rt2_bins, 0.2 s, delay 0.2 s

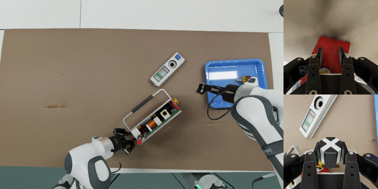R 560 -302 144, 33 51 -79, -4 -83 -56, 39. L 313 38 52, 15 -61 -78, 76 58 -30, 37. Camera 440 -9 867, 11 1 -99, 1 -100 0

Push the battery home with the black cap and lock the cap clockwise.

0 127 138 113 144 141 109 255 128 128 128 128 128 128 149
